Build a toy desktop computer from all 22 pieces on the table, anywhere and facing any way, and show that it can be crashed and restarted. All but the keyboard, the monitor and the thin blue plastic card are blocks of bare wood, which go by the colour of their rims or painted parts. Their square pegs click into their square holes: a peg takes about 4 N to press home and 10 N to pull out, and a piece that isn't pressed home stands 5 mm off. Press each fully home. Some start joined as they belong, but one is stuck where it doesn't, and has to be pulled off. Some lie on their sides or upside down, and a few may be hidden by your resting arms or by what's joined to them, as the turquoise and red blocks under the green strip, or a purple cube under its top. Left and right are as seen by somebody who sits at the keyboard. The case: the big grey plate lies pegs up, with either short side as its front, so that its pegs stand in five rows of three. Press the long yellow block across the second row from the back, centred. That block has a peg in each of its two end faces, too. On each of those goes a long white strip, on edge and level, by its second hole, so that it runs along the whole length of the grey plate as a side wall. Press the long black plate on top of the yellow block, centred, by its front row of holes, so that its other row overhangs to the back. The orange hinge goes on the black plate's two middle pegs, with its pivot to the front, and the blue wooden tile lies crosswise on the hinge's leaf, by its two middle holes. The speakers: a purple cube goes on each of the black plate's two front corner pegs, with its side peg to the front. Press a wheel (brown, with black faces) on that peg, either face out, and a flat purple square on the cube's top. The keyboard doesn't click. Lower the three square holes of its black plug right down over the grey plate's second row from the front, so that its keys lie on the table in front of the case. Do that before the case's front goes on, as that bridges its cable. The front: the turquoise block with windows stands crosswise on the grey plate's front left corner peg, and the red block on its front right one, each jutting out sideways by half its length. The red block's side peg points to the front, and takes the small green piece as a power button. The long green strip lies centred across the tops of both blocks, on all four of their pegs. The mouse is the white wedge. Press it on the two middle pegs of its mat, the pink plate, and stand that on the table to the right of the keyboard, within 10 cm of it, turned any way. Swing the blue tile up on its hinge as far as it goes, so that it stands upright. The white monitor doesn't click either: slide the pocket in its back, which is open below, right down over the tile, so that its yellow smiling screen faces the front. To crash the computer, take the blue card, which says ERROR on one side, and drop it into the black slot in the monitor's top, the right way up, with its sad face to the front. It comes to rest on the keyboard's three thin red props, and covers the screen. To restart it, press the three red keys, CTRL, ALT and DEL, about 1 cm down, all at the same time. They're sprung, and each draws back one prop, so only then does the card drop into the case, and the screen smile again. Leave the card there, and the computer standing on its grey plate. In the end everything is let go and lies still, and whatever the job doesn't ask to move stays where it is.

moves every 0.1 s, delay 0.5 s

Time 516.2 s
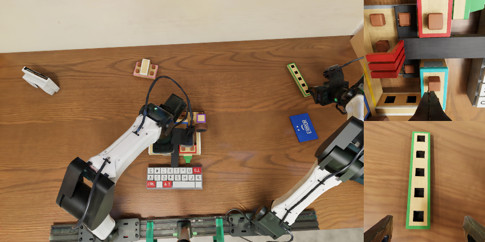C569 R631711364484570569595493529061 L485707307502600501500501400000

R492519499498500505500 L498507496499502503500
R493515500499499504500 L499504498
R493512500499499504500 L499502499
R493511501499499504500
R494511501499499504500
R494512501499499504500
R494511501499499504500
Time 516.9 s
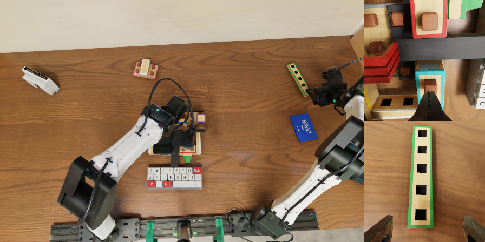C569 R630714364483571568596495528061 L485709305500600500499500400000

R494512500499499503500
R495511500499500503500
R495512500498500503500
R495511500499500503500
R495511501499499503500
R495511500499499503500
R495511501499499503500
R495511501499499503500 L500505499498500501500
R495511501499499503500 L499510498497500502500
R495511501499499503500 L499512498496500502500
R495511501499499503500 L499510498497500502500
R495509501499500503500 L499509498497500502500
R496504501 L499509498497500502500
R497500501 L497511495496500502500
